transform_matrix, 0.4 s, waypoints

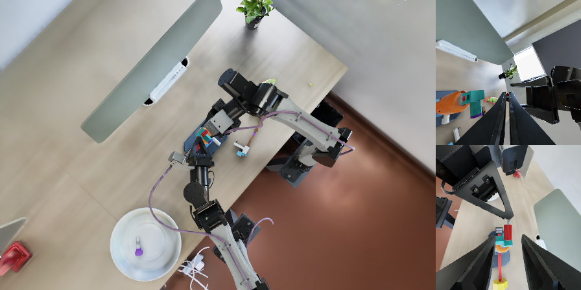R 351 -31 343, 23 80 -55, 96 -10 25, 40. L 350 20 346, 68 -72 -15, -24 -41 88, 4. Camera 240 50 1176, 7 -7 -100, -75 -66 0
right matrix: -0.147 0.962 0.230 0.351 0.589 -0.102 0.802 -0.031 0.795 0.254 -0.552 0.343; gripper: 0.040
left matrix: 0.697 -0.235 0.677 0.350 0.562 -0.407 -0.720 0.020 0.445 0.883 -0.151 0.346; gripper: 0.004

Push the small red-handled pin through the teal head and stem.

right matrix: -0.141 0.962 0.233 0.354 0.590 -0.108 0.800 -0.020 0.795 0.250 -0.553 0.334
left matrix: 0.696 -0.236 0.678 0.350 0.563 -0.406 -0.720 0.020 0.446 0.883 -0.150 0.346; gripper: 0.000
